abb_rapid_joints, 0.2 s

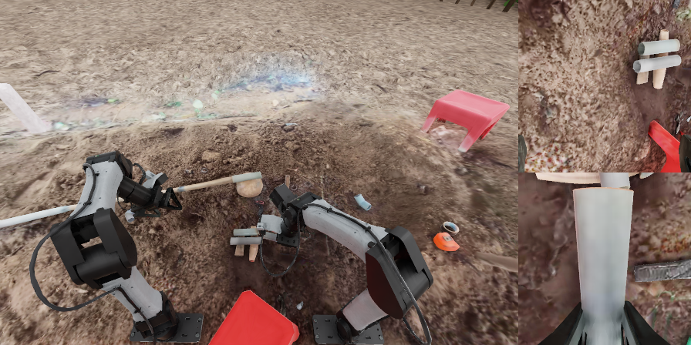R joints 34 92 64 -54 -3 -46, 249 -84 107, 8 13 -99, 98 -17 6, 24. L joints 23 101 90 -88 29 25, 298 302 201, 7 -50 -86, -3 -86 50, 96. Camera -90 8 835, 66 -1 -75, 1 -100 2
T_ROB_R: MoveAbsJ [34.4,92.1,63.8,-53.8,-3.3,-45.9], vmax, fine, tool0;
T_ROB_R: g_MoveTo 24.1;
T_ROB_L: MoveAbsJ [22.7,101.2,90.4,-87.9,29.1,25.4], vmax, fine, tool0;
T_ROB_L: g_MoveTo 96.0;

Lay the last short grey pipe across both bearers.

T_ROB_R: MoveAbsJ [39.4,97.0,69.4,-55.2,0.2,-43.1], vmax, fine, tool0;
T_ROB_R: g_MoveTo 17.6;
